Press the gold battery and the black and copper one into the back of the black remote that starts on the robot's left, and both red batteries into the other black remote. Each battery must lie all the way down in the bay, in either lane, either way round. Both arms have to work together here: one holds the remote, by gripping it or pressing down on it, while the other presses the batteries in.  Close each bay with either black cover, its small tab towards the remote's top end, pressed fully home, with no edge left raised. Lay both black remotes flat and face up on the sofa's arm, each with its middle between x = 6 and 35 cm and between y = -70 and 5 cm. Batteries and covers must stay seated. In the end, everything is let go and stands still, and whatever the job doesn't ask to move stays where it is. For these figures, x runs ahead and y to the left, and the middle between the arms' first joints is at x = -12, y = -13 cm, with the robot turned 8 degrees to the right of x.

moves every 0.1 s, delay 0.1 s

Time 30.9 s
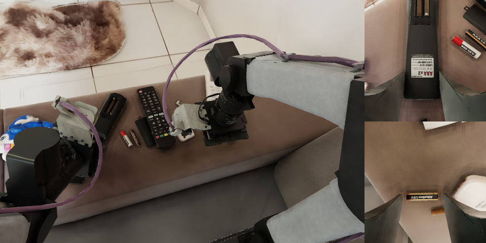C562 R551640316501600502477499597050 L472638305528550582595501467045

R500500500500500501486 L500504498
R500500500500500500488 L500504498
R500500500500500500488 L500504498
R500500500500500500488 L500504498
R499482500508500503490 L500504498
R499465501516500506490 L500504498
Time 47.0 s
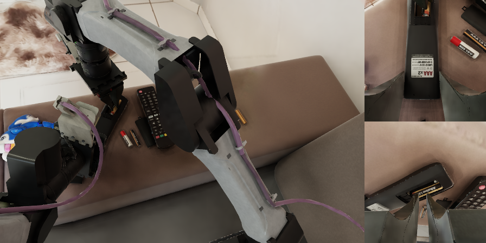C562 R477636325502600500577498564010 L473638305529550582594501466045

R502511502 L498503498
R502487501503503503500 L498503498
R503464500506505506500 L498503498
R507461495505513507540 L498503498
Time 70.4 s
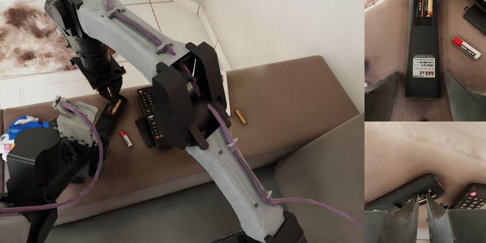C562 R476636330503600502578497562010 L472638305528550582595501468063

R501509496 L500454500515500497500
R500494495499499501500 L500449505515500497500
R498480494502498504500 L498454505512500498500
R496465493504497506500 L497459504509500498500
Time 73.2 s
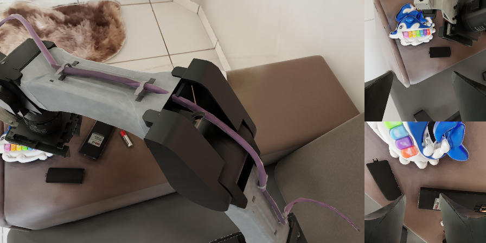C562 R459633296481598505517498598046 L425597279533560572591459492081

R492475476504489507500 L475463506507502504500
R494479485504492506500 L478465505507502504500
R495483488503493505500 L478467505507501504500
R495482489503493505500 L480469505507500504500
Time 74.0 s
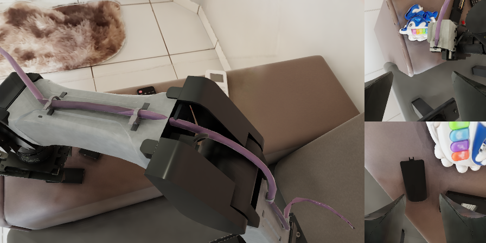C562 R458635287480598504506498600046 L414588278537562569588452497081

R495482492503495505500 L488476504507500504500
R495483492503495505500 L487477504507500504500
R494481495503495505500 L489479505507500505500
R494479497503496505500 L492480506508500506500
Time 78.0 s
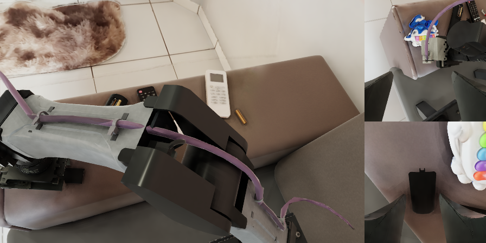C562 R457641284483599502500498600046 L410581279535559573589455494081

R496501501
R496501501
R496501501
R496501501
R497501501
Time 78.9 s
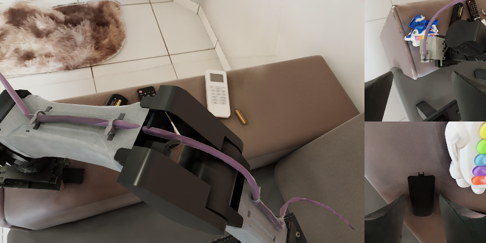C562 R456641284483599502500498600046 L410581279535559573589455494081

hold
R501501500500500499481
R501501500500500499481
R501501499500500499489
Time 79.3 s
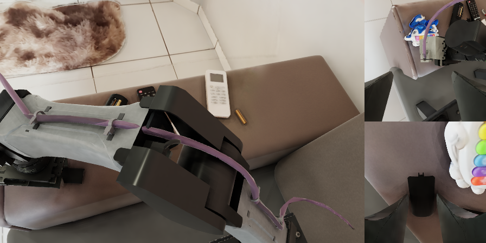C562 R456641284483599502501498600035 L410581279535559573589455494081

R502501499500500499495
R501501499500500499495
R501501499500500499495
R501484499501500504505
R501466499502500508500
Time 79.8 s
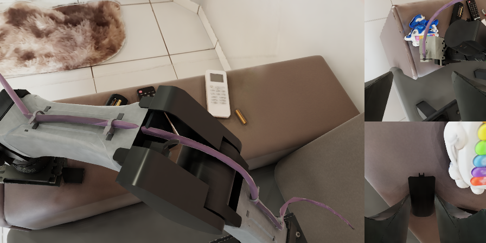C562 R456641284483599502501498600032 L410581279535559573589455494081

R505453504503496510500
R506440510504492513500
R510448519505484511500
R515465525504478507500
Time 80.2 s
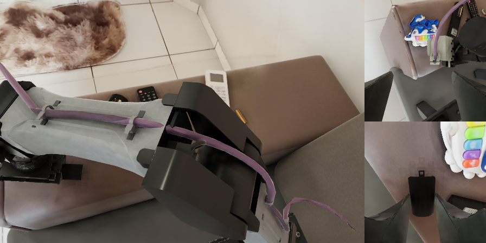C562 R457634284479598503499496600032 L410581279535559573589455494081

R520482529503474503500
R521490528502471501500
R518488525502469502500
R516487525502468503500
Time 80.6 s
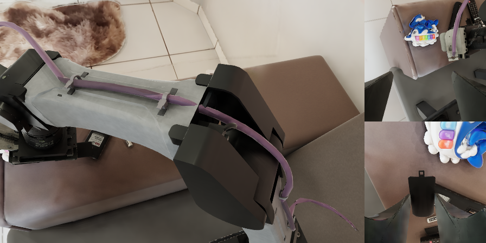C562 R462629293477597502480493598032 L410581279535559573589455494081

R515487525502468504500
R514487526502468504500
R512486526502468504500
R510486527503468505500
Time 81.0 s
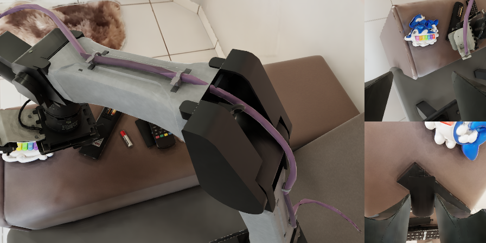C562 R469629303480598495451495587032 L410581279535559573589455494081

R507487529503468506500
R508490529502468505500
R508492530502468505500
R508494529502468505500
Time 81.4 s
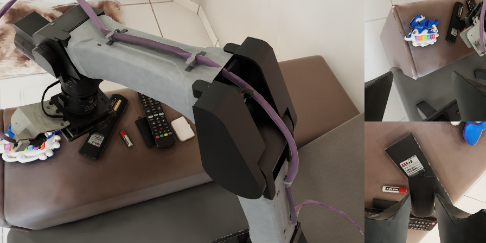C562 R474627312483598490428494570032 L410581279535559573589455494081

R507494528502469504500
R506494526502471504500
R503495521502476505500
R501499515501482504500
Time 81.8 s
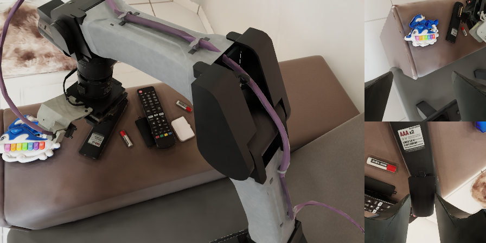C562 R478627320487598487414495551032 L410581279535559573589455494081

R500502511500487503500
R499504508499490502500
R500504508499493502500
R500502508499494502500
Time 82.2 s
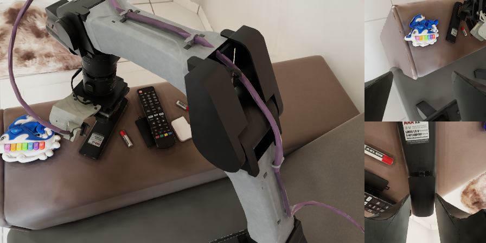C562 R479630323489598484407496537032 L410581279535559573589455494081

R501501508499495502500
R501501508499495502500
R501500507499496502500
R501498506500497503500
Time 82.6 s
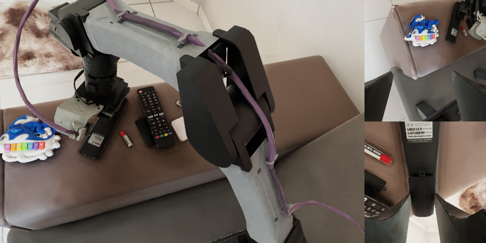C562 R479633325491598482406498533032 L410581279535559573589455494081

R500496506500498503500
R500494505500499503500
R500494505500499503500
R500494505500499503500
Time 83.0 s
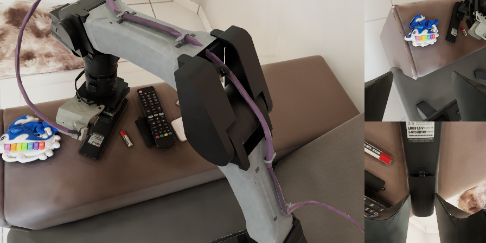C562 R479633325492598482405498532032 L410581279535559573589455494081

R500494505500499503500
R500495503
R499496501
R498496499
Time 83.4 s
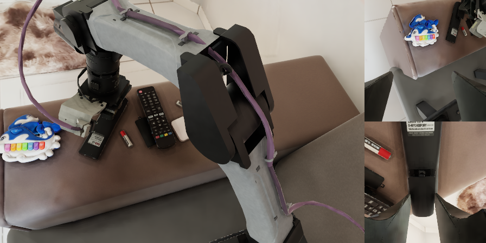C562 R479633326491598482405497531032 L410581279535559573589455494081

R499496499
R499496500
R500497500
R500497501
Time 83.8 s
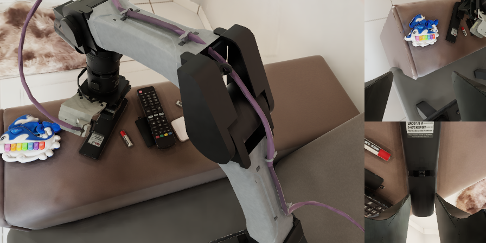C562 R479633326490598481405496531032 L410581279535559573589455494081

R500497501
R500497501
R500497501
R500497500
R500497500
R500497500
R500497500
R500497500
R500497500
R500498500
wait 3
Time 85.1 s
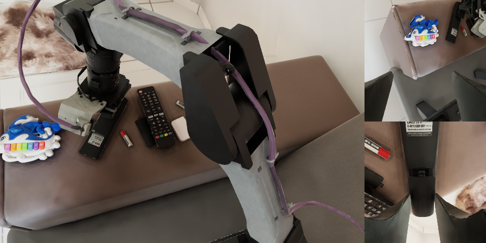C562 R479632326489598482405495531032 L410581279535560573589455494081

hold
R500505499499501499500
R500508498
R500511498498502498500
R501513497497501497500
R501517497497501497500
R500521498497501497500
R501524497496501496500
R502527496495501495500
R502530496495501495500
R502531496495501495500
R502529496495501495500
R502529496495501495500
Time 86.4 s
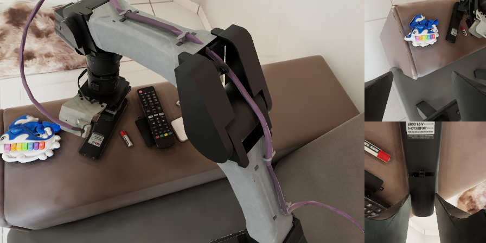C562 R479635326491598480405497531032 L410581279535560573589455494081

R502527496496501495500
R501525497496501495500
R502525497496501495500
R501525497496501496500
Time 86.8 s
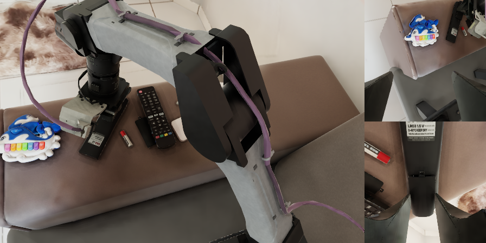C562 R479635326491598480405498531032 L410581279535560573589455494081

R501525497496501496500
R502525496496501495500
R502523496496501496500
R502523496496501496500
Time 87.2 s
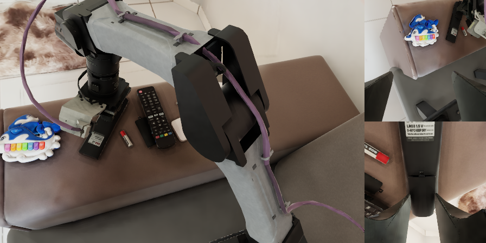C562 R479635326491598480405498531032 L410581279535560573589455494081

R503526496496501495500
R503529496496501495500
R503528496496501495500
R503529495496500495500
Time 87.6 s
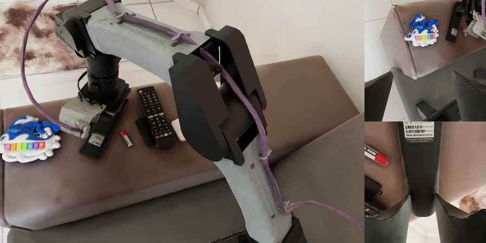C562 R479637326492597479405499532032 L410581279535560573589455494081

R503528495496500495500
R504528495496500495500
R504528496496500495500
R504528496496500495500
R504528495496500495500
R504528495496500495500
R504528495496500495500
R504528495496500495500
R502515498498500497500
R501501501500501500500
R501501501500501500532
R501501500500500500532
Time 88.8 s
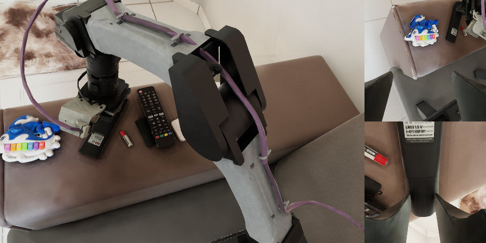C562 R479637326492597479405499532038 L410581279535560573589455494081

R498502494507500498520
R495502489513500497500
R500498487512501495500
R498489486514501496500
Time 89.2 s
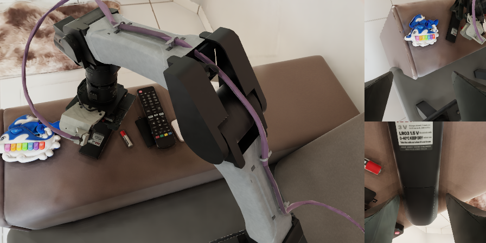C562 R478641325493599485405498532063 L410581279535560573589455494081

R499489491515502497500
R501491492515502495500
R502490495511502496500
R503491499508502497500
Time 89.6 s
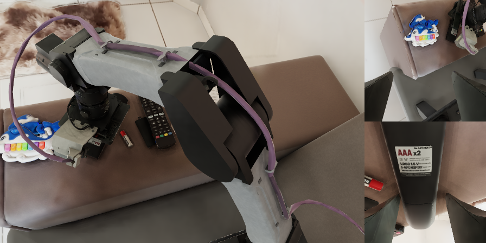C562 R476641321496600496405498531063 L410581279535560573589455494081

R504494501505502498500
R503496501504501498500
R502499500503500498500
R502499499503500498500
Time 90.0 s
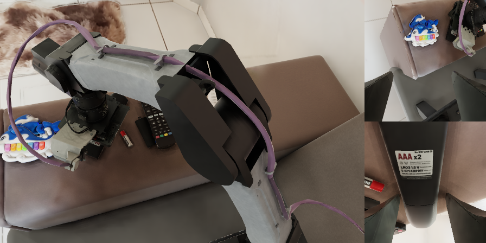C562 R477641321498600499405499532063 L410581279535560573589455494081

hold
R501499498
R501499498
R501499498
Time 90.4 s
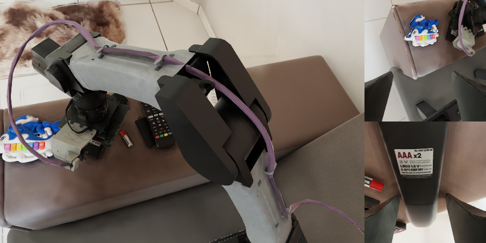C562 R477641322499600500405499532063 L410581279535560573589455494081

R501500498
hold
hold
hold
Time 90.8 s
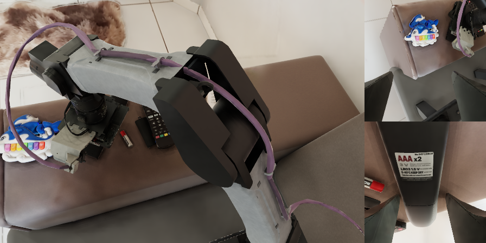C562 R477641321500600502405499532063 L410581279535560573589455494081

hold
hold
hold
hold
R501499499499500501467
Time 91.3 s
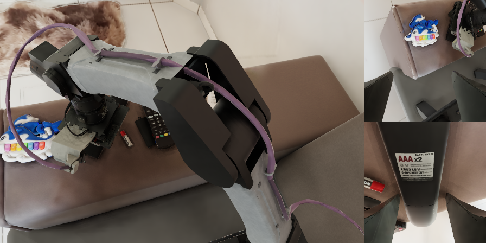C562 R477641321500600502405499532063 L410581279535560573589455494081

R501499500499500501467
R500499500499500501481
R499499500499500501486
R499499500499500501486
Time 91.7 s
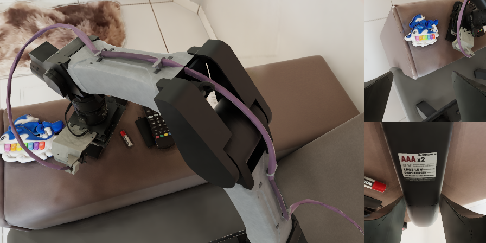C562 R477641321500600502405499532045 L410581279535560573589455494081

R499499500499500501486
R498494500500500502490 L514502506496500493500
R498488500501500503490 L528505512492500486500
R498487499501500503490 L526505511492500486500
R499473501503500506490 L526506510491499485500
R499459504506501510490 L527507510490498484500
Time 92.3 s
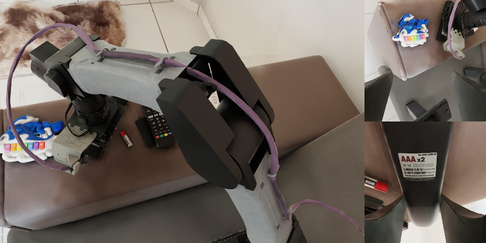C562 R477641320499600501405499532045 L415581282540559569585448495081

R499453505507501511490 L528507511490498484500
R503455508506502516490 L534509512488498481500
R510462510504504520490 L538510514487498478500
R512477508502504514490 L529509511490498482500
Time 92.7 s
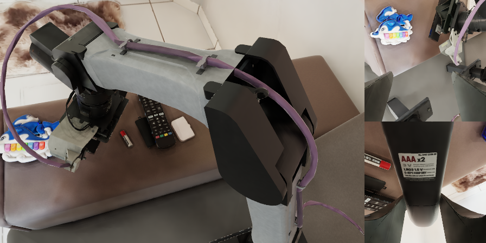C562 R478628320486599507407484533045 L424583286550559563576435501081

R513481508500504515490 L531507512490497480500
R513484507500503518490 L535506514489497479500
R511487505499502514490 L531505511491498482500
R512483506499502516490 L532505511489498480500
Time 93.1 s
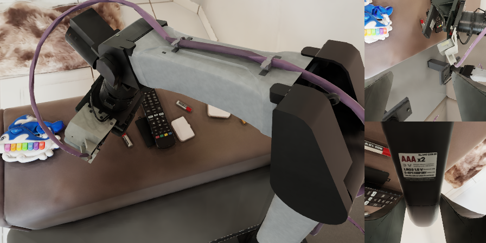C562 R484624323470595509413469539045 L433585291560557557564424509081

R510482506500502520490 L535505514489498478500
R510486504499502516490 L530504511491498481500
R510483505499502517490 L533504511489498479500
R509482505500502520490 L536503513488498478500
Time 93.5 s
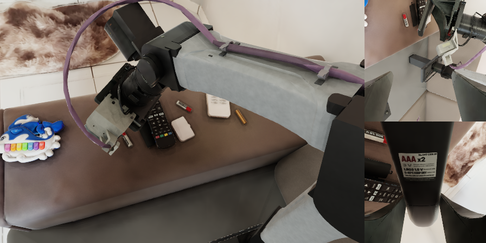C562 R489621324457590510421457543045 L441587295568552552552416516081

R509486504499501516490 L531503510490499481500
R510483504499502517490 L533503509488498479500
R510482505499502520490 L536503512487498477500
R509485503499501516490 L531501508488499480500
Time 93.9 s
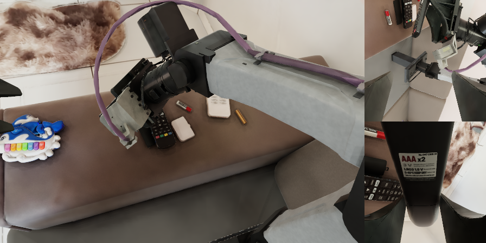C562 R494618326441579512433443547045 L451589300576544549537410523081

R509483503499502518490 L533501507485499478500
R509481504499502521490 L535501511486499477500
R509485503498502516490 L530501507487499480500
R509483502498502518490 L533501505482499477500
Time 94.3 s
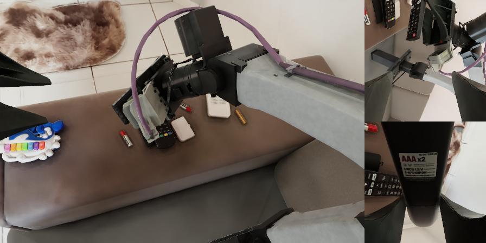C562 R498616328429569515445433549045 L459591305581536546525407528081

R510481503498502521490 L535501508482499476500
R510485502497502517490 L530499503483500479500
R508484500497501516490 L534499500478501477500
R508484501498501518490 L535500505480500478500
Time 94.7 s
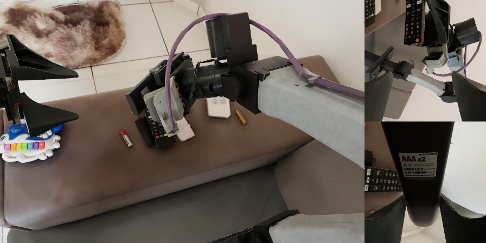C562 R503613330419556518459425552045 L469593309587525543509407536081

R510484502498502517490 L537501503477501478500
R510485501496502517490 L538503502472501480500
R509484500496502517490 L538507506473500484500
R511484501496502517490 L540510510476500487500
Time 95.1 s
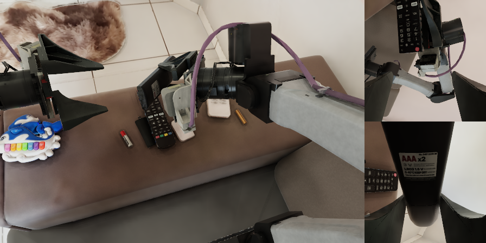C562 R507609331411540522476418552045 L481592314591511541494408538081

R508488499495501513490 L529510509480498491500
R503492497495499508490 L525512511482496495500
R499494497497498505490 L524510512488495497500
R499494499499499503490 L526509513493496499500
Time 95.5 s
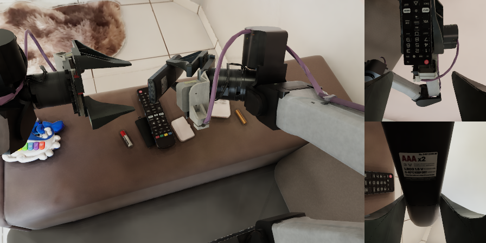C562 R509607332408531523486418555045 L490594316592509537488414550081

R500495501 L519507512495496499500
R501495502 L514504512497496500500
R501495502 L512500513499496500500
R500496502 L513498512500497500500
